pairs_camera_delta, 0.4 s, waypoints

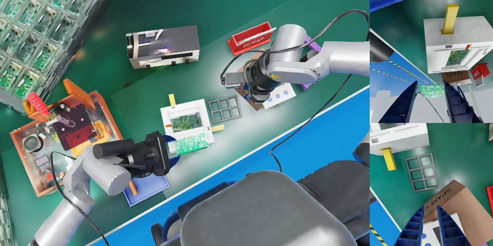R 203 -99 972, -14 20 97, -5 -98 20, 23. L -27 78 914, 57 -10 81, -26 -96 7, 46. Camera 1071, 0 -16 -99

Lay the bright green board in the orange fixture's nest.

R: position x=-56 y=+43 z=+76 rotation rx=+2.5 ry=-1.6 rz=-10.6 grip=-1 | L: position x=-136 y=+48 z=-28 rotation rx=-6.2 ry=-0.6 rz=-4.3 grip=-46
